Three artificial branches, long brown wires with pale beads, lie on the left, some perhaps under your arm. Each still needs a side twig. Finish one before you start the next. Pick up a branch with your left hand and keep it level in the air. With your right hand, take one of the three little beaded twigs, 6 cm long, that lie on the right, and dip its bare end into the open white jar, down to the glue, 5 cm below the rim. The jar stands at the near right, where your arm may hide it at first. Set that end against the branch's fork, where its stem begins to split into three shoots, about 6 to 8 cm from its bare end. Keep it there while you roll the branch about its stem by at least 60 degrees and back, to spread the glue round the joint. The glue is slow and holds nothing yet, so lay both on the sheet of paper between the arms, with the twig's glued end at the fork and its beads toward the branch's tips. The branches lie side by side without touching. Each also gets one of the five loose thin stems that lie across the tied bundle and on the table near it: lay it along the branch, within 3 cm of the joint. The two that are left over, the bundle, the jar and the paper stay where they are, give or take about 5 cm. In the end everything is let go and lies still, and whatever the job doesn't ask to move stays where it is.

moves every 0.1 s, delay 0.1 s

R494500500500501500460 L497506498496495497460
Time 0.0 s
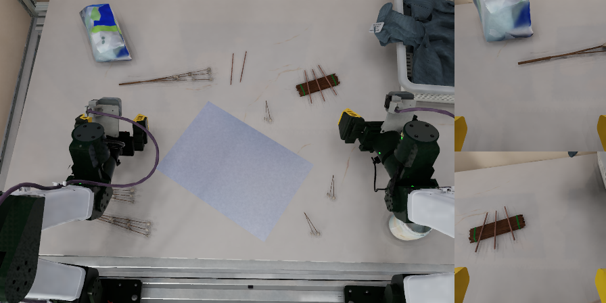C569 R569694349484539591598517510093 L429699348498546589600509498093

R489500499499502499460 L495512496492490493460
R485504498496509497461 L494512498489484489460
R486508497493517496482 L494507503489480486467
R480506497493519495491 L496498509491479485477
R476500500495519494500 L495495510492478484493
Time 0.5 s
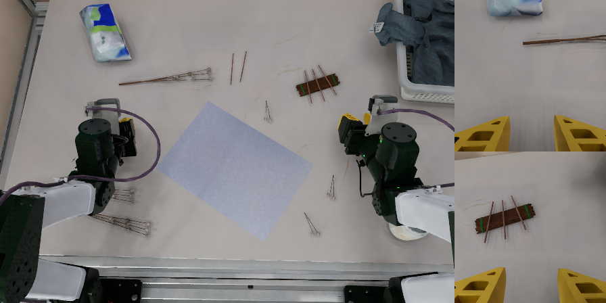C569 R561698347491547588599513503036 L429702348491557582599499511022

R484494504498516496500 L496497505493482488500
R482495504498515496500 L496498504493483489500
R479501502497514496500 L497499504492483489500
R477502501497511496500 L498497505494485490500
R473501500497510496500 L499497507494484489500
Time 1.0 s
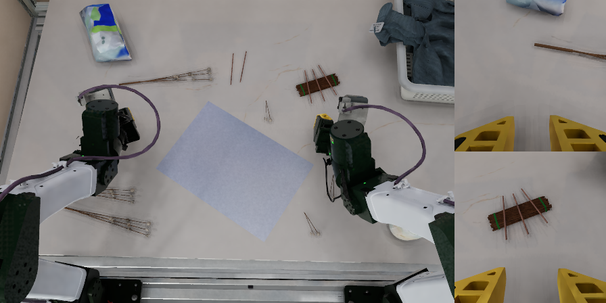C569 R550697347502549587600507494036 L428701351486565575595488528022

R473500500497511495500 L499500505492484489500
R474500501497510496500 L499501504492485490500
R471501501498509496500 L498499505493485490500
R472503500498510496500 L498500504492484490500
R473504500498508496500 L499500504492485491500
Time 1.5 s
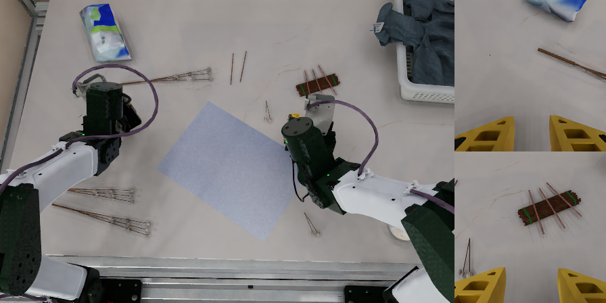C569 R534698347509552585599503488036 L429700354484573567586477545022

R471505500498507496500 L499498505492484490500
R471506501499507497500 L499498504491482488500
R473507502499505497500 L499498506490480486500
R476507501499504498500 L499499506489479485500
R488504501500503498500 L499500504487479484500
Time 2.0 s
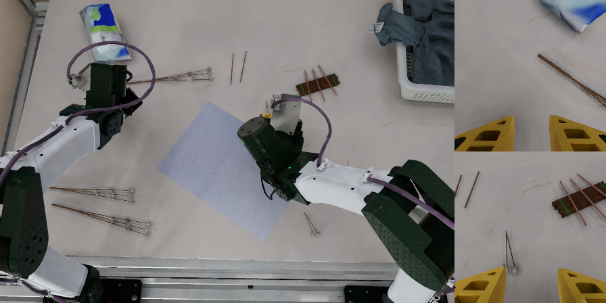C569 R522700348511554584599501486036 L430698359483579559574471561022

R494500503501502498500 L500502501486479483500
R498499502501502498500 L499502500486479483500
R499498502501502498500 L498503499486479483500
R499498502501502498500 L499503498485479483500
R499498502501502498500 L500502499485479483500
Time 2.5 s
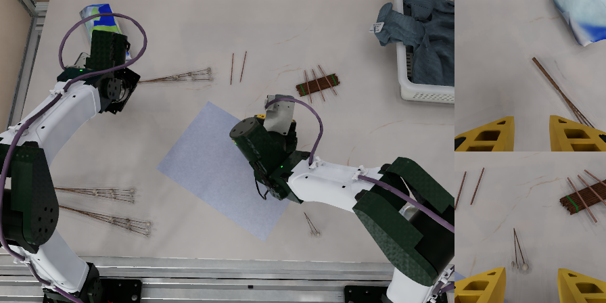C569 R519701348511554583599501486036 L431696365487588545549466580022

R499498502501502498500 L500502499485479483500
R499498502501502498500 L501502498485479483500
R499499501 L501505497485479482500
L501506498485479482500
L501509499485479482500
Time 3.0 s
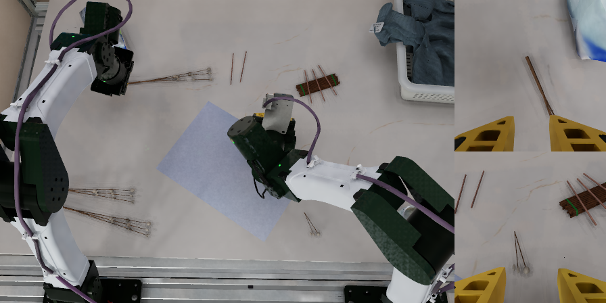C569 R519700349513553584599500485036 L432694370495594534525468591022

L501511499485479483500
L501512498486482485500
L501511496488485487500
L500510495489488490500
L500507493491491492500
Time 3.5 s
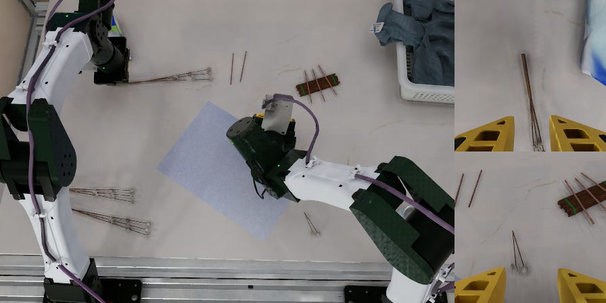C569 R519701349514553583599499484036 L432697375505597525501475597022

L499506495493493495500
L498506496494495496500
L497506499495496497500
L496506499495497498500
L496505496494497498500
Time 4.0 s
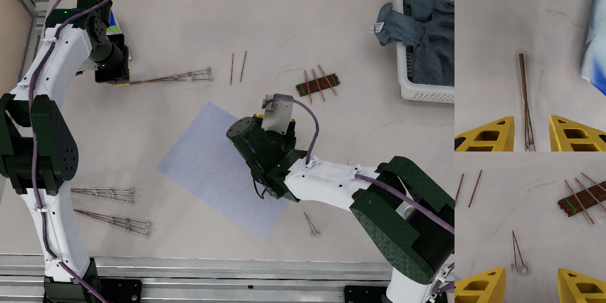C569 R519701349514553583599499484036 L431698377507597524494476597022

L497505494494498498500
L498504492494498498500
L498504491494498498500
L498504491494498498500
L498504492495498499500
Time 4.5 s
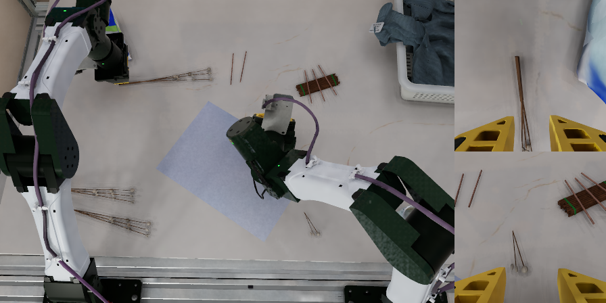C569 R519701349514553583599499484036 L431698377508597523494477597022

L498504493495498499500
L499503494496499499500
L500502496
L500501498
hold
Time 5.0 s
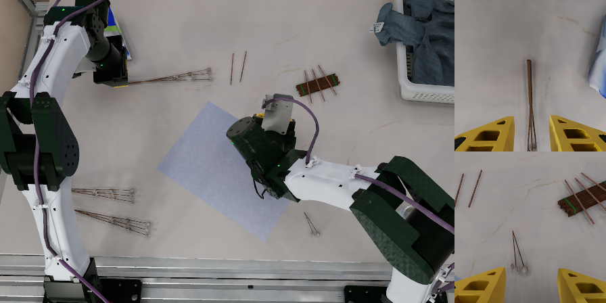C569 R519701349514553583599499484036 L430699376508598519492482598022

hold
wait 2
R498505504 L499506502
R496510507 L498513503
R493514512501499501500 L497520508502499500500
R491513515502498502500 L497524511504499500500
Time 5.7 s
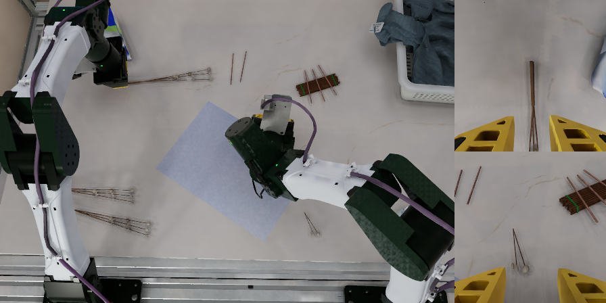C569 R519704349515554583599498484036 L430701375508598518492483598022

R490509516503498504500 L497525512504499500500
R492502513503498504500 L498519509504500500500
R495502511502498503500 L499517506503500500500
R498503510 L499516503502500501500
R499506509 L499516501
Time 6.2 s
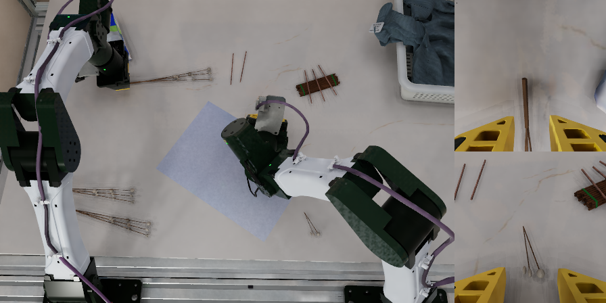C569 R516708352513553584599501485036 L429706378508598520491481598022

R501508508 L499516500500500500500
R501508508500499500500 L499517499
R502505508 L499515499
R502505507 L499515498499500501500
R503505506500499499500 L500514497
